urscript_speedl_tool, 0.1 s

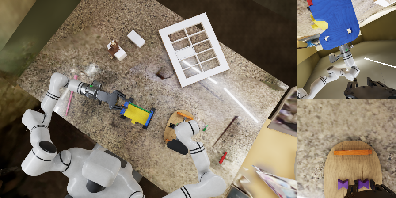R 155 1131 -32, -1 100 -1, -92 -1 40, 34. L -97 911 81, 93 -14 -35, 29 -33 90, 30. Camera 1163, 1 99 11, 100 -1 0

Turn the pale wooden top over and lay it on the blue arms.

speedl(in_tool([-0.019, -0.010, -0.065, 0.03, -0.02, 0.55]), a=5) # right
rq_move(114) # right
speedl(in_tool([0.000, 0.000, 0.000, 0.00, 0.00, 0.00]), a=5) # left
rq_move(128) # left
